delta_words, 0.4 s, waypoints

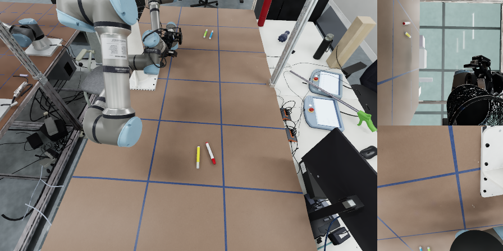R -128 728 1040, 14 73 66, -97 -4 26, 88. L -147 783 1174, -7 -3 -100, 0 -100 3, 7. Camera 1010, 1 82 57, 100 -1 0

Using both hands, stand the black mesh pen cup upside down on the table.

R left 28 up 36 away 31 tipaway 4 ccw 11 tipright 3 close 1 L up 1 tipaway 0 close 6
